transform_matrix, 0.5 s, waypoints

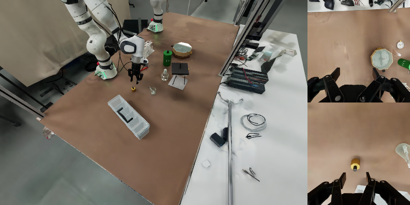R 333 -557 95, -1 -41 -91, 100 -3 0, 58. L 587 395 444, 3 -5 -100, -7 -100 5, 88. Camera 852 -1125 857, -29 49 -82, 88 48 -2
right matrix: 0.027 1.000 -0.011 0.333 0.913 -0.029 -0.406 -0.557 -0.407 0.001 -0.914 0.095; gripper: 0.058
left matrix: 0.997 -0.075 0.032 0.587 -0.073 -0.996 -0.053 0.395 0.036 0.050 -0.998 0.444; gripper: 0.088

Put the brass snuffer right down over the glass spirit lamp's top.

right matrix: 0.106 0.993 -0.043 0.323 0.935 -0.115 -0.335 -0.573 -0.338 -0.004 -0.941 0.068
